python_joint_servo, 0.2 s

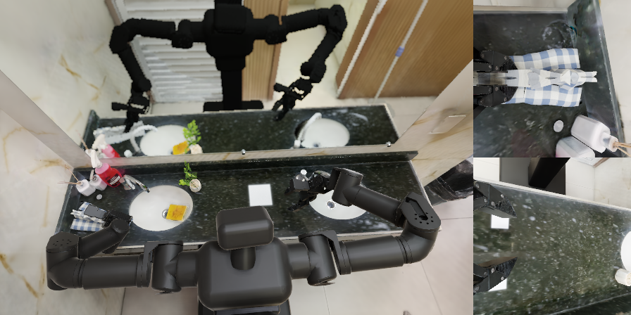R joints 0 -103 19 -132 -41 16 44, 307 -231 125, -1 49 -87, 100 3 1, 67. L joints -4 101 -55 -117 144 -36 46, 280 654 27, 20 59 -78, 95 -31 1, 18. Camera -95 13 1272, 49 -1 -87, -5 -100 -1
right.servo_j([0.006, -1.797, 0.340, -2.310, -0.712, 0.283, 0.776])
right.gripper.move(0.067)
left.servo_j([-0.078, 1.759, -0.952, -2.034, 2.513, -0.636, 0.806])
left.gripper.move(0.018)

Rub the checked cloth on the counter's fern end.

right.gripper.move(0.068)
left.servo_j([-0.065, 1.748, -0.965, -2.114, 2.477, -0.712, 0.848])
left.gripper.move(0.000)
